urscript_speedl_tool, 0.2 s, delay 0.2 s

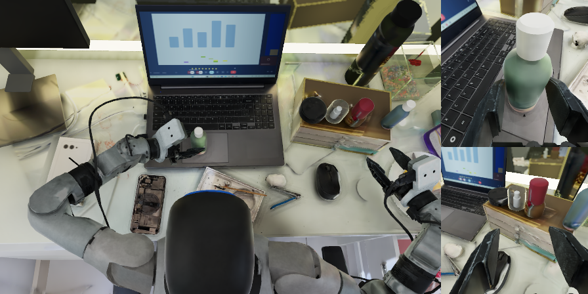R 366 657 227, -37 31 88, 92 0 38, 51. L -27 774 300, 86 41 32, 36 -2 -93, 39. Camera 839, 4 94 35, 100 -4 0

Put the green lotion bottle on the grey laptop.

speedl(in_tool([0.000, 0.000, 0.000, 0.00, 0.00, 0.00]), a=5) # right
rq_move(100) # right
speedl(in_tool([-0.016, -0.001, 0.008, 0.00, 0.00, 0.00]), a=5) # left
rq_move(177) # left
